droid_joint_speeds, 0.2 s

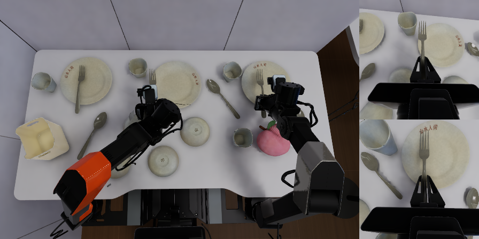R joints -1 109 -64 8 2 0, 430 -333 65, 62 0 -78, -1 -100 0, 10. L joints -46 119 -91 27 36 -39, 395 75 107, 75 8 -66, 10 -100 -1, 11. Camera 152 -2 850, 23 -2 -97, 1 -100 2

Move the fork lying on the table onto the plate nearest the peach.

[-0.10, 0.13, 0.04, -0.21, 0.12, -0.14, 1.00, -0.06, 0.35, -0.08, -0.44, 0.01, 0.12, 1.00]
